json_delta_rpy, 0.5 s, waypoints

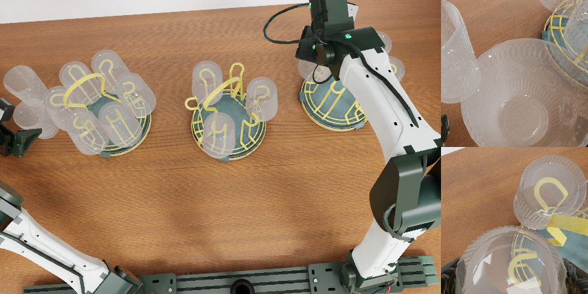R 483 -214 203, 56 -20 -80, -37 -93 -3, 68. L 413 511 74, 63 -52 -58, -64 -76 -2, 93. Camera 15 32 903, 34 0 -94, -6 -100 -2

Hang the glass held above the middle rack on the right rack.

{"right": {"position": {"x": -3.6, "y": -2.0, "z": -36.0}, "rotation": {"roll": 1.5, "pitch": 2.0, "yaw": 1.1}, "grip": 0.29}, "left": {"position": {"x": 5.9, "y": -15.4, "z": 1.3}, "rotation": {"roll": -1.4, "pitch": 0.5, "yaw": 0.0}, "grip": 1.00}}
